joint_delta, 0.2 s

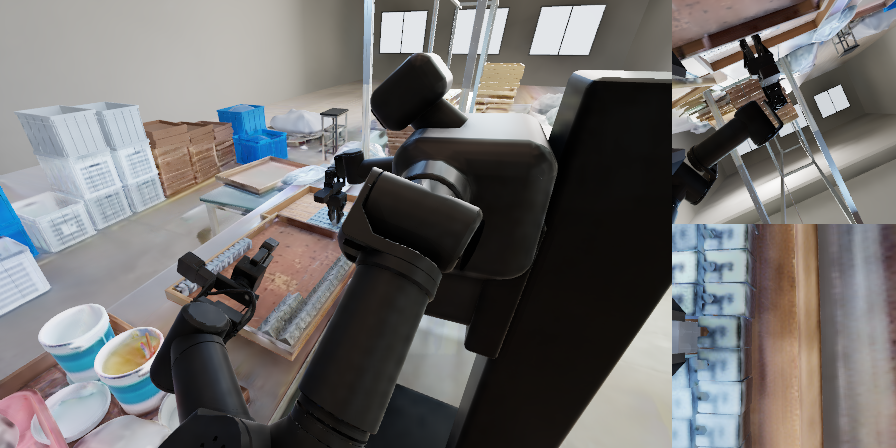R joints -27 -56 32 -74 27 10 78, 434 -487 58, -1 -1 -100, 99 -11 -1, 21. L joints -17 57 -34 -109 105 40 -33, 356 65 268, 11 -99 5, -42 0 91, 45. Camera -45 562 698, 36 -79 -50, -91 -41 0

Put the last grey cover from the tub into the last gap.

R498508505515504494492479 L500500500500500500500501
